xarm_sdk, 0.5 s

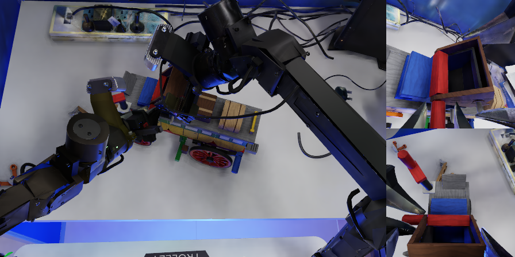R 334 8 246, 18 64 -75, 95 -30 -3, 86. L 300 41 205, 71 -58 -40, -26 -75 61, 30. Camera -4 10 856, 38 -7 -92, -4 -100 6
right.set_servo_cartesian([333.8, 8.3, 245.8, -177.6, -41.7, 71.0])
right.set_gripper_position(830)
left.set_servo_cartesian([299.8, 40.8, 204.8, 123.2, -42.8, 26.8])
left.set_gripper_position(289)

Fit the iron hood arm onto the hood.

right.set_servo_cartesian([338.6, -10.7, 253.5, -179.2, -40.2, 70.1])
right.set_gripper_position(834)
left.set_servo_cartesian([287.0, 50.9, 209.7, 123.5, -43.0, 26.5])
left.set_gripper_position(287)
